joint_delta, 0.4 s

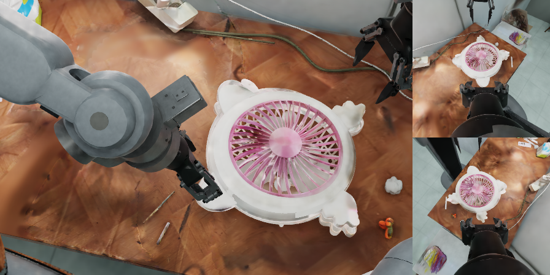R joints 27 73 -87 35 33 32 -85, 621 -201 199, -17 19 -97, 73 68 0, 79. L joints -31 -56 84 -126 -138 21 -55, 368 -15 191, 33 -26 -91, -62 -78 0, 86. Camera 16 -161 986, 45 19 -87, 39 -92 0

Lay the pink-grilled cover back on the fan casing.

done
